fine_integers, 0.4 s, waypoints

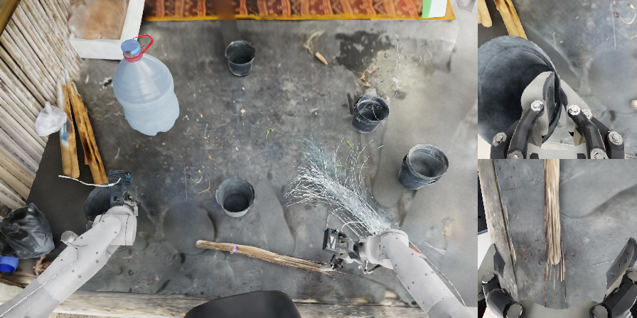R 361 -262 154, 13 74 -66, 96 -25 -10, 125. L 491 376 282, 64 18 -74, 6 -98 -18, 3. Camera 79 -3 1352, 47 2 -88, 2 -100 -1
36105,-26182,15395,-19581,-14402,-7951,12465,49083,37621,28201,-27655,184,-10207,311

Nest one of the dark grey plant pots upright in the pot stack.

36090,-26168,15426,-19614,-14503,-7990,12617,46058,41709,26131,-27578,1061,-10069,0
